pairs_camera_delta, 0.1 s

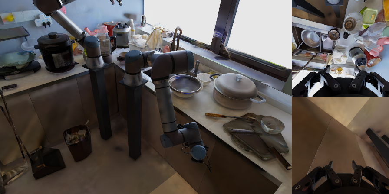R 337 315 1308, 21 8 97, -95 -19 23, 71. L -247 -805 1701, 30 47 83, -78 -38 50, 88. Camera 897, 2 -80 -60

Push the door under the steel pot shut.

R: position x=-46 y=-18 z=-61 grip=+14 | L: position x=+0 y=+0 z=+0 rotation rx=+0.0 ry=+0.1 rz=+0.0 grip=+1
